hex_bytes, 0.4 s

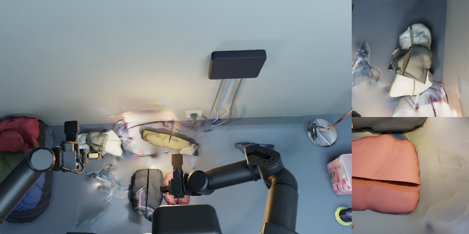R 11 1299 225, -1 100 4, 100 1 4, 107. L -363 1128 327, -2 97 26, 100 0 9, 107. Camera 1328, 0 91 41, 100 0 0

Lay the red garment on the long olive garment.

7F97FF9158007F9802003800800800800800800000
